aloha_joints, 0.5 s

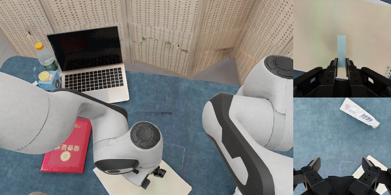R joints -3 -28 1 -156 0 128 44, 367 -266 236, 0 -1 -100, -100 2 0, 85. L joints 50 17 -88 -159 39 155 87, 256 -26 72, -1 -3 -100, 44 90 -3, 15. Camera 70 -45 903, 50 7 -87, 13 -99 0
[0.871, 0.302, -1.528, -2.772, 0.682, 2.704, 1.522, 0.18, -0.052, -0.488, 0.015, -2.715, -0.008, 2.226, 0.776, 1.00]

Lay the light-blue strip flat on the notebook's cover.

[0.476, 0.260, -1.167, -2.756, 0.720, 2.768, 1.459, 0.00, -0.052, -0.488, 0.015, -2.715, -0.008, 2.226, 0.776, 1.00]
